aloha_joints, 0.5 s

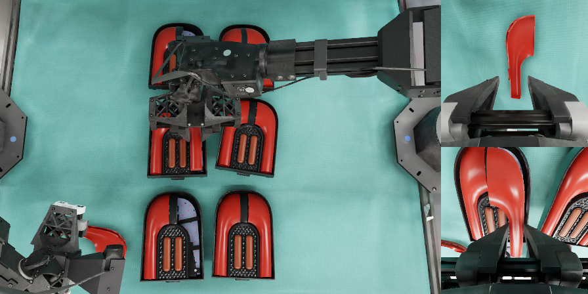R joints -5 31 -12 14 70 78, -4 28 88, -22 4 -98, 5 -100 -5, 19. L joints -48 6 31 13 61 -44, -193 233 69, 25 -5 -97, -95 18 -25, 41. Camera -192 -10 791, 23 -1 -97, 1 -100 1
[-0.835, 0.110, 0.543, 0.232, 1.072, -0.770, 0.62, -0.095, 0.547, -0.213, 0.240, 1.227, 1.353, 0.30]

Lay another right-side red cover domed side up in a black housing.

[-0.765, 0.210, 0.567, 0.262, 0.942, -0.765, 0.39, -0.072, 0.546, -0.125, 0.183, 1.104, 1.393, 0.00]
